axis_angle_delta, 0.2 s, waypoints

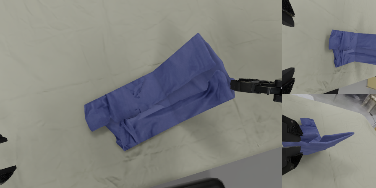R 387 -265 296, 48 59 -65, 12 -78 -62, 10. L 366 424 152, 16 -77 -62, -98 -20 0, 82. Camera 210 55 1049, 27 -6 -96, -23 -97 0

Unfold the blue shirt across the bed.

right position: 0.1 -3.3 -2.2; rotation: 0.85 0.47 -0.22 2.3; gripper: 0.0
left position: 0.0 0.0 0.0
